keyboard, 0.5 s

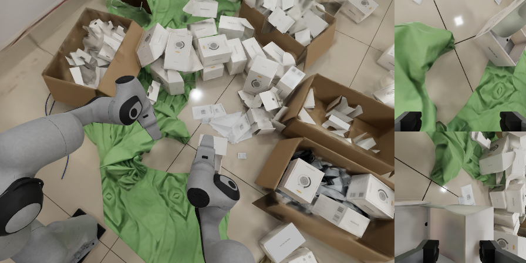R 43 858 213, 12 72 68, 13 -69 71, 40. L -187 890 316, 22 90 -37, 46 -43 -78, 75. Camera 1092, 1 94 33, 100 -1 0

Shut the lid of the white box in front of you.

R> a11 f40 s58 k5 j1 z38 L> z2
